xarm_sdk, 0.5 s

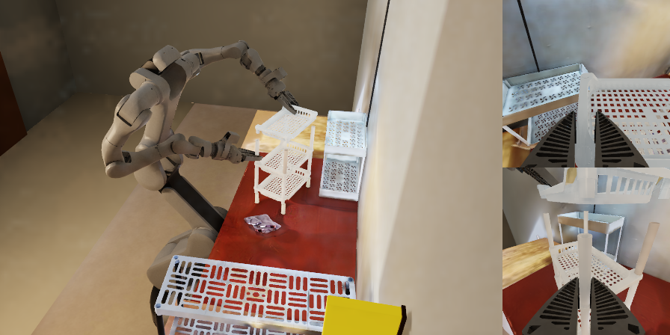R 328 182 271, 64 66 -41, 72 -70 0, 20. L 439 418 420, 78 -19 -60, -24 -97 -1, 34. Camera 886 -1467 1398, -28 78 -56, 94 34 0
right.set_servo_cartesian([328.0, 182.3, 270.7, 179.7, -66.1, 46.3])
right.set_gripper_position(144)
left.set_servo_cartesian([438.6, 417.8, 419.7, -179.4, -52.9, -14.2])
left.set_gripper_position(240)

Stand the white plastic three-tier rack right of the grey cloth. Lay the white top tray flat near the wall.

right.set_servo_cartesian([330.0, 182.0, 285.6, 179.6, -66.8, 46.3])
right.set_gripper_position(0)
left.set_servo_cartesian([438.5, 417.4, 430.9, -179.3, -52.7, -14.4])
left.set_gripper_position(0)
